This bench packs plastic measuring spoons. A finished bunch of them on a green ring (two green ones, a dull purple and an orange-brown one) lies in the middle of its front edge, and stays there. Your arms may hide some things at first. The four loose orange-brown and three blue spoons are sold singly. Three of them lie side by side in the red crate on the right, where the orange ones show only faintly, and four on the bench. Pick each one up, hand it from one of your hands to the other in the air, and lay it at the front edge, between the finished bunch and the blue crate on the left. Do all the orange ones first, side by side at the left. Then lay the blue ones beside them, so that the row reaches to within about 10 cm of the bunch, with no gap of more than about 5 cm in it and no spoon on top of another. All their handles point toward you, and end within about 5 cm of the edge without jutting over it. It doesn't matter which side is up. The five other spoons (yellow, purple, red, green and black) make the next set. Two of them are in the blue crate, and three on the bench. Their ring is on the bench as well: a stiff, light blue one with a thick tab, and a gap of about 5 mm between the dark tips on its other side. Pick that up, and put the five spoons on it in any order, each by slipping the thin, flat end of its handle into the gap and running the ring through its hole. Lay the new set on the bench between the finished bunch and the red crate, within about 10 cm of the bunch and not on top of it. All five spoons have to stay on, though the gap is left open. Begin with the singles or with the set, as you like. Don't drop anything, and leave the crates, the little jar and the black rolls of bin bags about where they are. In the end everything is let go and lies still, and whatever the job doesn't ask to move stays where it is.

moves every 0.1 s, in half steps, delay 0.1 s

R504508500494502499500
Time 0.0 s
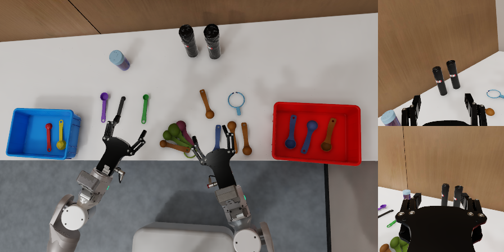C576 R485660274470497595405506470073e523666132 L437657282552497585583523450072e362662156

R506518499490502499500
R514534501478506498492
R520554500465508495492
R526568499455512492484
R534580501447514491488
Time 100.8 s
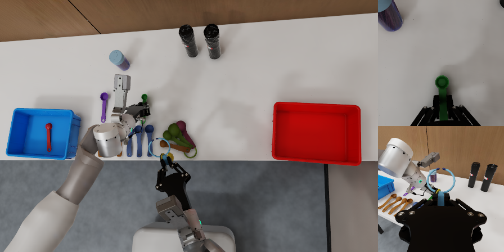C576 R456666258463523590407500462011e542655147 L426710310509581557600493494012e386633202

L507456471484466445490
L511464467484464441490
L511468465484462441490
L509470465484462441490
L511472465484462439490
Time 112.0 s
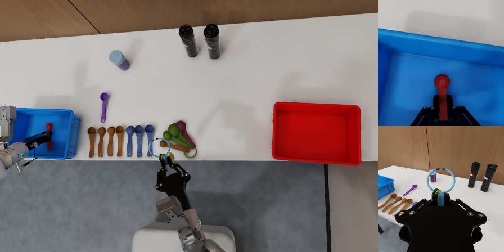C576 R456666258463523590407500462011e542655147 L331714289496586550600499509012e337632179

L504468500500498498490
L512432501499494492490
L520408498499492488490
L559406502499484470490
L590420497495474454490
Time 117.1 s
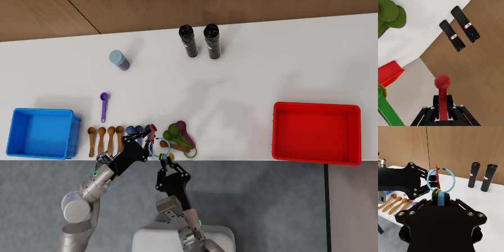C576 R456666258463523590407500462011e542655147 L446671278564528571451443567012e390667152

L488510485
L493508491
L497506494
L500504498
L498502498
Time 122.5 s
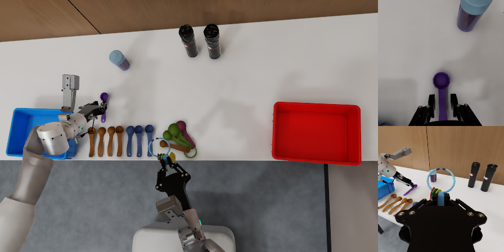C576 R456666258463523590407500462011e542655147 L386709313505581559600500492026e366633199

L500528502
L498518500500500500479
L500510500500500500479
L500504500500500500484
L502502498500500500489
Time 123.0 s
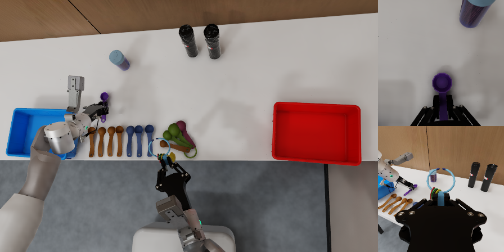C576 R456666258463523590407500462011e542655147 L386714314504581559600500493012e371633201

L502502498500500500488
L500504498500500500488
L496504498
L498502498
hold
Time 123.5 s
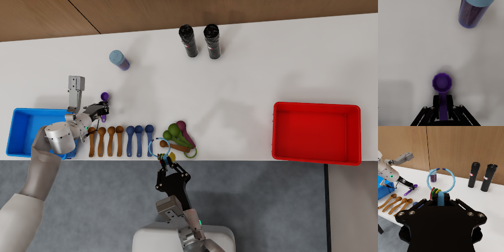C576 R456666258463523590407500462011e542655147 L386714314504580559600500492012e371633201

L502494498498498498490
L504484496498498496490
L517464490496490482490
L527454485493482473490
L542452478490476457490
L555456470488470445490
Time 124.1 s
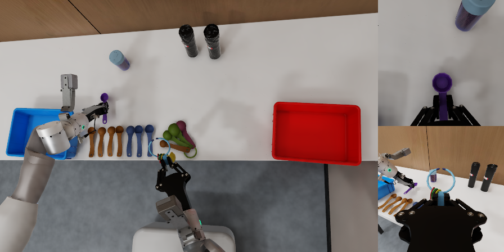C576 R456666258463523590407500462011e542655147 L391708311512582555599484503012e367635198

L555462466486466443490
L557468462484466443490
L561470464486466441490
L563470464486466441490
L561474462484466441490e537560450
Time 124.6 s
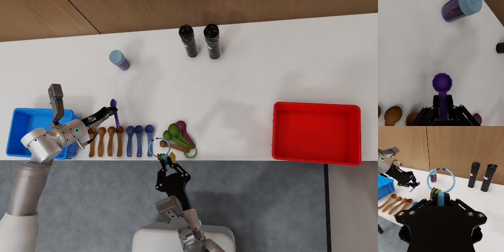C576 R456666258463523590407500462011e542655147 L406698302538576552571440536012e366646189

L561472464484466441490e545558445
L564472461484464439490
L561470462486464441490
L560472460484466441490
L560474460484466441490
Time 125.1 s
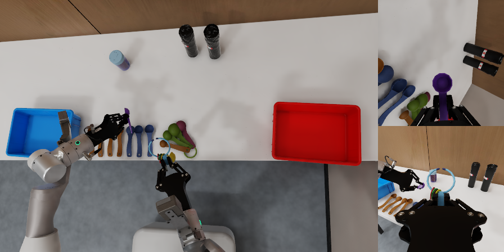C576 R456666258463523590407500462011e542655147 L421690293557558559516422561012e377659174

L560472460484466441490
L562472460484466439490e549528427
L563468466487470447490e540520434
L565472465488476459490
L566466475493486473490
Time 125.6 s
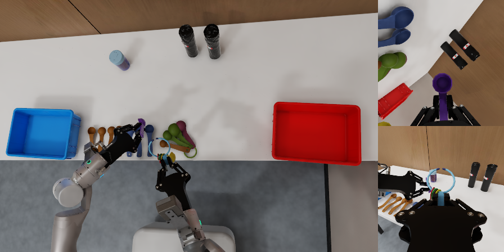C576 R456666258463523590407500462011e542655147 L436682285561536571459438567012e389666159

L561466484497494486490e513502487
L540472496e486502501
L528482495
L512488501
L506490501
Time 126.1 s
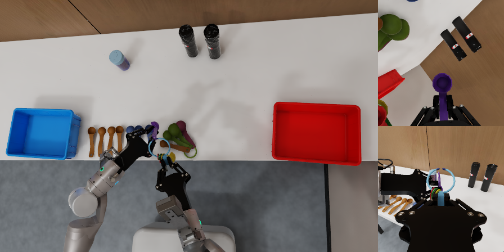C576 R456666258463523590407500462011e542655147 L447676282561532572451444567012e394667154

L502494502
L502494502
L502494502
L502494502
L502496502
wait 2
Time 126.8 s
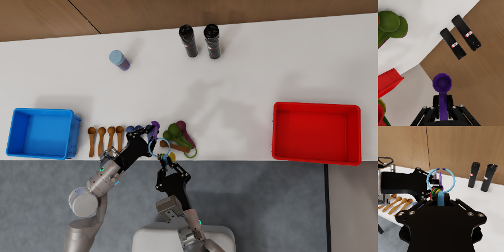C576 R456666258463523590407500462011e542655147 L448676282561532573450444566012e394667155

hold
L502494500
L504490498
L505486493
L505486491e480502500
L505490489e476502500
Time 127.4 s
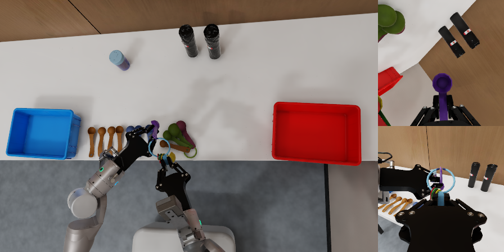C576 R456666259463523590407500462011e542655147 L448673281561532573450444566012e394667155

L501494490
L499496494
L500500496
L498504496
L495504494
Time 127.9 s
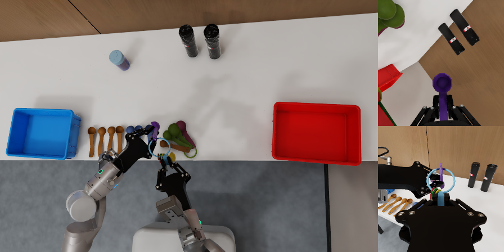C576 R456666259463523590407500462011e542655147 L449671280561531573450444566012e391667154

L491506493
L487506491
L483508488
L480508486
L482510486
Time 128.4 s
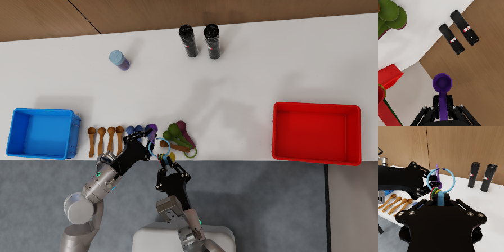C576 R456666259463523590407500462011e542655147 L447671278561531573450443566012e390667153

L486510485
L491510491
L493506495
L496504498
L496504498
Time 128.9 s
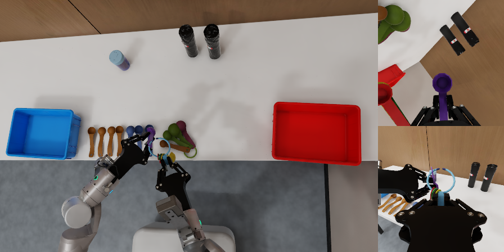C576 R456666259463523590407500462011e542655147 L445672276561531573450444566012e389668150

L496504498
L496506498
L498504498
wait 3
L500500500500502500515
L500500500500502500515
L498500502500500500512
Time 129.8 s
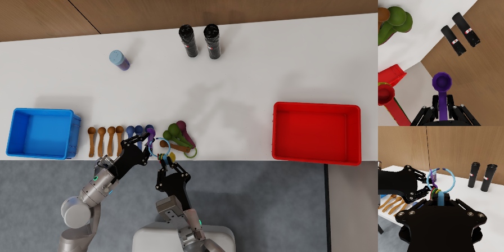C576 R456666258463523590407500462011e542655147 L445673276561532572451444567019e389668150

hold
hold
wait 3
L498498498
L488494485
L479488474
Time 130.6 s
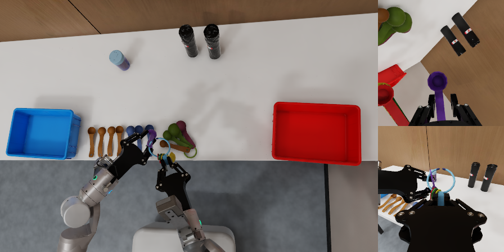C576 R456666258463523590407500462011e542655147 L444672276561532572451444566026e388668150

L460486458503502508500
L444478445507504513500
R504502500 L435480456518508534500
R510504499498498500490 L437484470527512554500
R530514501498492500490 L444482479532516559500
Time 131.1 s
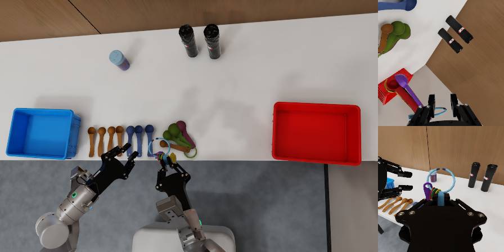C576 R456666258462524590408499461011e543654146 L432667266558535573465430562026e378668143

R549520505500488498490 L450484481530518561500e435486496
R577534508500484496490 L450486485530518561500e438484498
R591540507500480498490 L450484487530516559500
R603544510500480496490 L457488488527514552500
R601544510500480496490 L469490487522512542500
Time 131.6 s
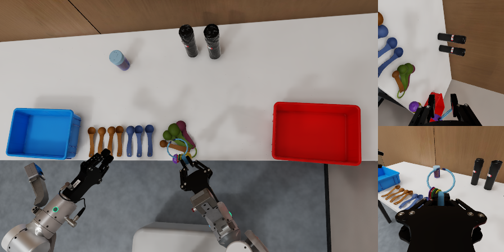C576 R470673259447524582416498446011e555644143 L418662263547543577518410540026e361664142

R604544512500482496490 L479496490513508529500
R602542512500482496490 L489498491508506517500
R598538516500482496490 L495500494505504510500
R596536519500482496490 L502502496
R570534533500488496490 L504502498
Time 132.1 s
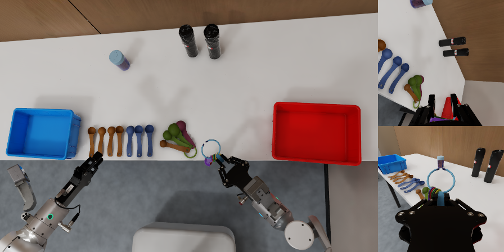C576 R492684259432525569429499430011e560637144 L413661262543544579538412529026e353660141

R539532548498494496490 L504502498
R505522554496496496490 L504502498
R496514561495500494490 L504502498
R488510560495502492490
R488510558493502491490
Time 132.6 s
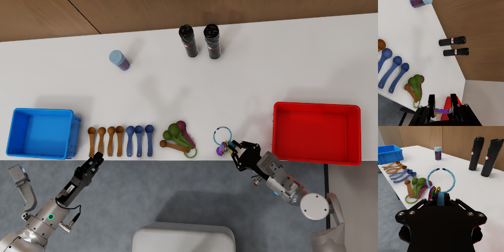C576 R498691271430531564433499426011e555641155 L414661262543544579538412529026e353660141

R488510560491500489490
R488506560491500489490
R488508560489500487490
R486512558488500485490
R487516556486500483490
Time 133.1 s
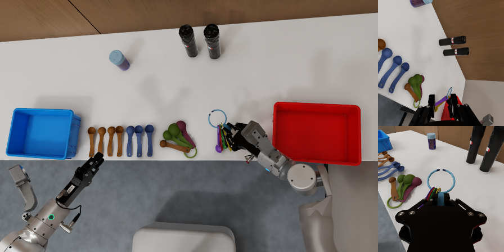C576 R495695285434545560432499426011e547641169 L414661262543544579538412529026e353660141

R487522552484500481490
R489528547484502480490e450488563
R488534543482500480490
R489540535482500482490
R493542531482502480490
